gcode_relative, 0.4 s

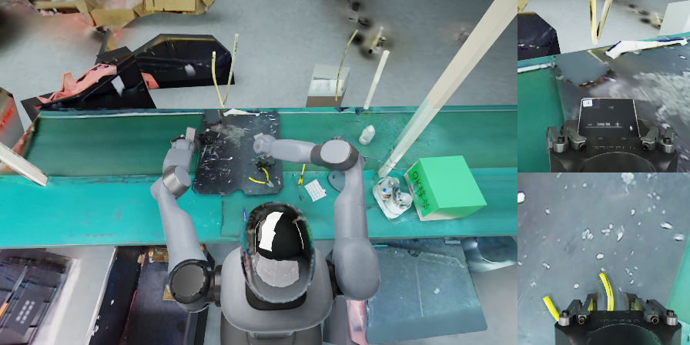R 593 -14 21, 17 -1 -99, 33 -94 7, 35. L 829 275 16, 71 -29 -64, -38 -93 0, 80. Camera -97 29 1230, 49 -1 -87, -5 -100 -2

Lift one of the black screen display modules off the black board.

T1 G91 G1 X0.9 Y0.4 Z2.9 A0.0 B0.0 C0.0 S35.6
T2 G91 G1 X-19.0 Y-0.2 Z33.7 A-0.1 B-0.1 C-0.6 S64.7
